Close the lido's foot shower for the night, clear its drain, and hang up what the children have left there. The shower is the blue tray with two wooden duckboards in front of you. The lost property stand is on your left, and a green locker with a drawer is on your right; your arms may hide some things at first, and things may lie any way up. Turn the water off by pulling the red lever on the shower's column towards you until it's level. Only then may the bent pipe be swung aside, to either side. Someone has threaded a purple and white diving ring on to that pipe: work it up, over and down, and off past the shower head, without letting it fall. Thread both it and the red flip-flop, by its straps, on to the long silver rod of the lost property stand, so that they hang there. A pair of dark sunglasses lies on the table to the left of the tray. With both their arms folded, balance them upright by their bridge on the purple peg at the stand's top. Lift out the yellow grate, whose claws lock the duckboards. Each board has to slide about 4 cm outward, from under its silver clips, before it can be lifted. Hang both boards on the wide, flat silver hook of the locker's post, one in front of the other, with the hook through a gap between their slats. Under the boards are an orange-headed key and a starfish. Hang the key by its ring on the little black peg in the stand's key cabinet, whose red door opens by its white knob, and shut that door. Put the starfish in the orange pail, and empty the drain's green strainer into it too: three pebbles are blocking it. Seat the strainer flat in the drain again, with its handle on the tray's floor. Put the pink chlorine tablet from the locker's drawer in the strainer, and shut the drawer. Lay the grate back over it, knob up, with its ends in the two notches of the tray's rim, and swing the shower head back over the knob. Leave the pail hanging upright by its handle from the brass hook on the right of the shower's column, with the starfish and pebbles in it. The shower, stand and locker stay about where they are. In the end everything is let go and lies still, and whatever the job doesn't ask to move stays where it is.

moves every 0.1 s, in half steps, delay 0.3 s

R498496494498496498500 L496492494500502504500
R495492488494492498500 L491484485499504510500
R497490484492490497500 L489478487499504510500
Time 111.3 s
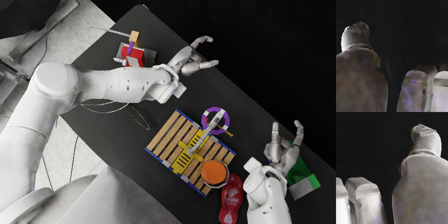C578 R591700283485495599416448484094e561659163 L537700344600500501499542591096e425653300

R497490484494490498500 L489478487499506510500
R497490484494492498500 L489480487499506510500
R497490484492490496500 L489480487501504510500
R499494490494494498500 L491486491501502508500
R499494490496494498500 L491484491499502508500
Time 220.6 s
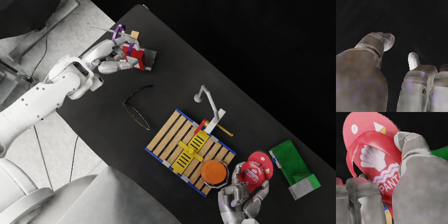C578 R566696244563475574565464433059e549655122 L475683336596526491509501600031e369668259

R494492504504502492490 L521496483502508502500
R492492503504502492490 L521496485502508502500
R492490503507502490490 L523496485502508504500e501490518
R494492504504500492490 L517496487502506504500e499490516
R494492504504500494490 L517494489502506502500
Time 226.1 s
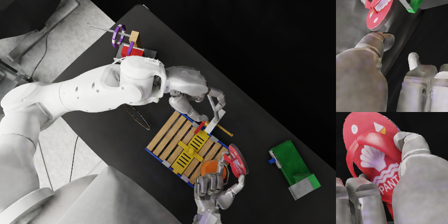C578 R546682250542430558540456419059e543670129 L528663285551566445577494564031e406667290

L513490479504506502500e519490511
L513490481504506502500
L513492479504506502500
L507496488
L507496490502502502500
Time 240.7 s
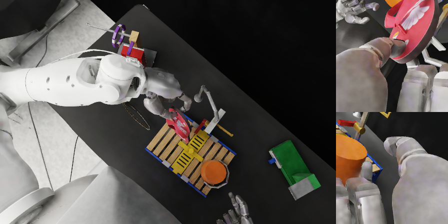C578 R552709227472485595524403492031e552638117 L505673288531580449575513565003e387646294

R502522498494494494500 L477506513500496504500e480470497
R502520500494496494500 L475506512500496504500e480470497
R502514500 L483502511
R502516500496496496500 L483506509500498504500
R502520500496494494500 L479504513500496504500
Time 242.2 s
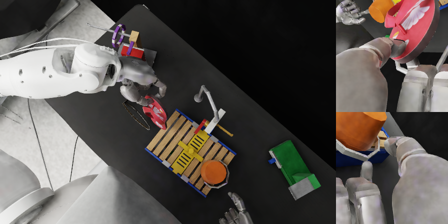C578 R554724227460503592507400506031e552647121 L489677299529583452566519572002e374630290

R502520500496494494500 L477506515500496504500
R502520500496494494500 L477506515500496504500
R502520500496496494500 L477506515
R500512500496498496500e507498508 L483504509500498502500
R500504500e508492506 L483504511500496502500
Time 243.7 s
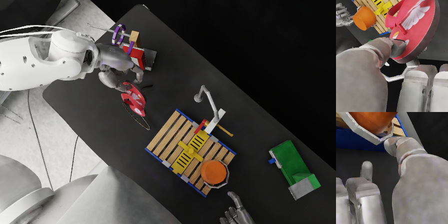C578 R555731227455512589497401512031e553650123 L472681310526585455558523578002e368617284

L479506517500498502500
L479504517500498504500
L477504515500498504500
L477506515500496504500
L485504511
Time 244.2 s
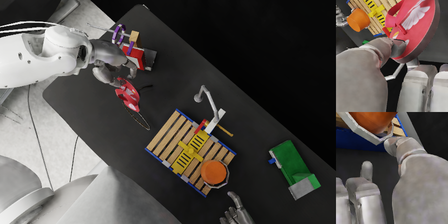C578 R555731227455511589497401512031e553650123 L467682315525586456556525579002e367614283

L485502511
L481504515500498502500
L479506517
L479506517502498504500
L479504517
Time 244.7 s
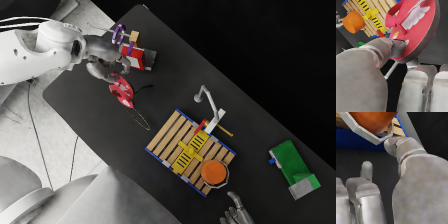C578 R555731227455512589497401512031e553650123 L462683319524587457553526581002e366612282

L479504517500498504500
L479504517
L485504511500498502500
Re506492504 L485504511
Re508492504 L481504517500496502500
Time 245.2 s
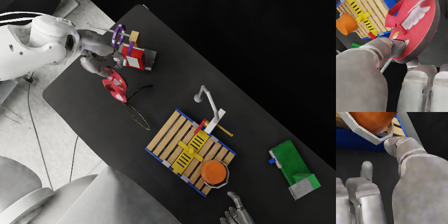C578 R555731227455512589497401512031e553649123 L456684324522588458551527582002e366610281

L479506519502496504500
L479506517e496506498
L479504517500498502500e496508498
L483502517500498502500
L481504517502498504500
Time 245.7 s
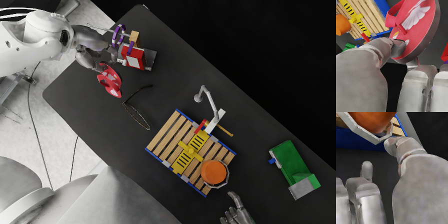C578 R555731227456511589497401512031e554649124 L451685328521589459548527584002e366610280

L487504511
L485504511
L481506515500498502500
L481506517500496504500
L481506517502498504500
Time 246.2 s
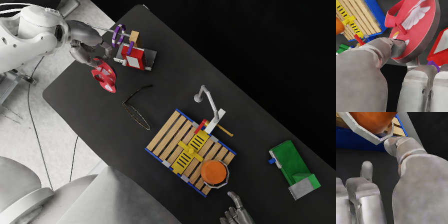C578 R555731227455512589497401512031e554649124 L447686333520590461546527585002e365610280

L481506517502498504500
L481506517
L481506517500498502500
L487504511
L487504511500498502500
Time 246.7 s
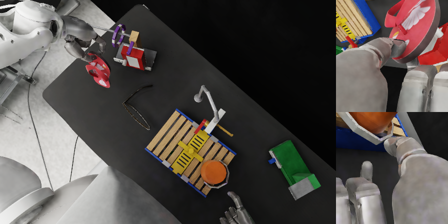C578 R555731227455512589497401512031e554649124 L441687338518591462543527586002e365610280

L481506515502498504500
L481508517
L481508517502498504500
L481508517
L481506519502498504500
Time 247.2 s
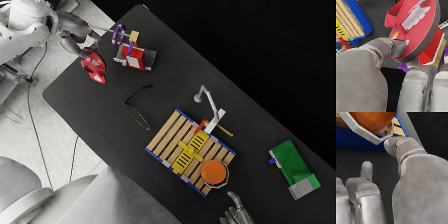C578 R555731227455512589497401512031e554649124 L437688342517592464541527587002e366611281

L483506517
L487504511500498502500
L487506511500498502500
L483506517502498504500
L483508517502498504500
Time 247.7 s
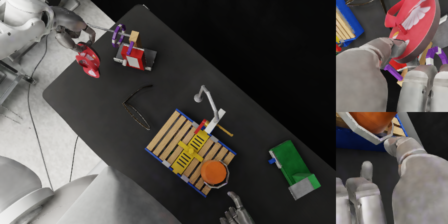C578 R555731227455512589497401512031e554649124 L432690347514593466538527588002e366612282

L483508517502498502500
L483506517502498502500
L483506519502498504500
L483508517502498504500
L489506511
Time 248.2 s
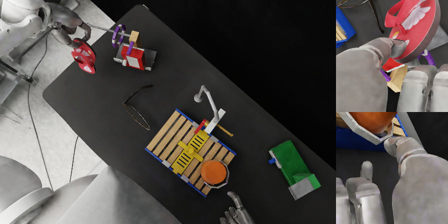C578 R555731227455512589497401512031e554649124 L427691352512594468535526590002e366613282

L489506513502498502500
L485508517502498502500
L483508519504498504500
L485508517
L485508519502498502500
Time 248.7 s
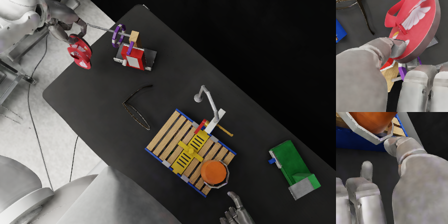C578 R555731227455512589497401512031e554649124 L423693357510595471533525591002e367615283

L485508519502496504500
L483508517504498504500
L489506511
L489506513502498502500
Re506492504 L487506517
